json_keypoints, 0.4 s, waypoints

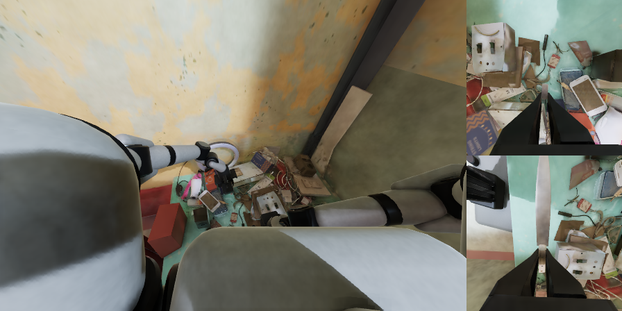R 221 -73 167, 2 12 -99, 96 27 5, 11. L 419 70 161, -26 -28 -92, -25 94 -21, 10. Base. Camera 66 61 762, 70 -1 -72, 0 -100 1
{"right": {"points": [218.9, -87.7, 286.4, 206.0, -76.9, 166.6, 236.0, -68.6, 168.1]}, "left": {"points": [449.6, 103.6, 272.0, 414.8, 84.4, 157.8, 422.4, 56.0, 164.2]}, "base": [0.0, 0.0, 0.000]}

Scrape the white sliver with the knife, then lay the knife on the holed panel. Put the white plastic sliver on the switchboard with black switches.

{"right": {"points": [230.1, -106.2, 306.1, 222.9, -72.9, 190.6, 242.5, -69.5, 192.1]}, "left": {"points": [419.0, 120.5, 283.8, 375.9, 79.2, 179.3, 385.5, 62.2, 183.9]}, "base": [-0.1, 0.0, 0.000]}
